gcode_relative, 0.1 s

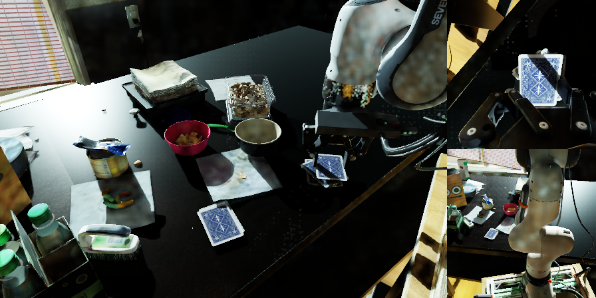R 321 -49 33, -1 0 -100, 90 43 -1, 62. Camera 204 509 480, 48 -64 -61, -81 -58 -3

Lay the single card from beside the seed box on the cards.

G91 G1 X0.0 Y-0.3 Z-2.9 A0.0 B0.0 C0.0 S44.9
